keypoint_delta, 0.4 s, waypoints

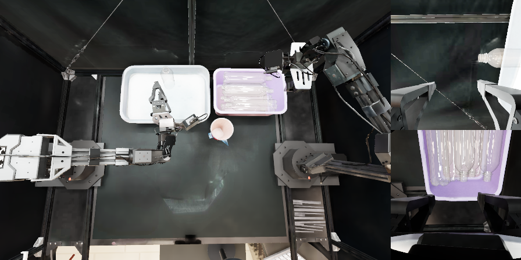R 329 601 284, 0 100 -1, 2 1 100, 59. L -104 583 242, -5 0 100, 0 100 0, 66. Camera 857, 3 98 18, 100 -3 0

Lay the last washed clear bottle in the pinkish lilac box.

done
